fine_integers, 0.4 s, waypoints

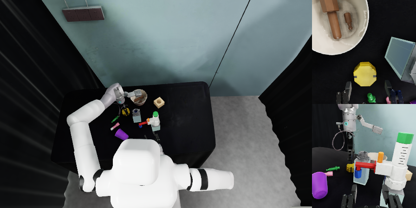R 315 -19 128, 90 43 -6, 43 -90 10, 52. L 542 171 74, 5 -6 -100, -91 -42 -2, 71. Camera -96 -48 1296, 49 -1 -87, -1 -100 1
31534,-1865,12800,-20488,-5773,-19831,5198,54204,17083,7382,26235,-16847,1152,7126

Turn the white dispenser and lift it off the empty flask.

36637,-6726,19555,-22514,-3764,-18860,5152,43635,14086,9383,23262,-15655,5743,7226
